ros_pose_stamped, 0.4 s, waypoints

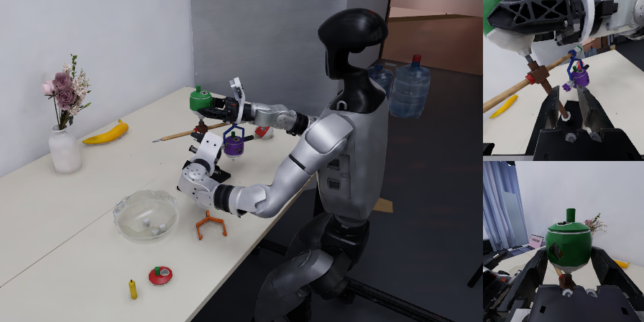R 383 70 251, 76 61 21, 63 -78 0, 60. L 327 92 155, 32 -95 -1, -88 -29 -37, 26. Camera -264 889 718, 46 -72 -52, -84 -54 0
right_pose: {position: {x: 0.3830, y: 0.0699, z: 0.2505}, orientation: {x: -0.594, y: -0.208, z: -0.733, w: 0.258}}
right_gripper: {position: 0.0600}
left_pose: {position: {x: 0.3273, y: 0.0918, z: 0.1550}, orientation: {x: 0.490, y: -0.516, z: 0.638, w: 0.295}}
left_gripper: {position: 0.0260}

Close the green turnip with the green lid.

right_pose: {position: {x: 0.3843, y: 0.0702, z: 0.2361}, orientation: {x: -0.603, y: -0.210, z: -0.725, w: 0.257}}
right_gripper: {position: 0.0455}
left_pose: {position: {x: 0.3275, y: 0.0920, z: 0.1550}, orientation: {x: 0.490, y: -0.516, z: 0.638, w: 0.295}}
left_gripper: {position: 0.0266}
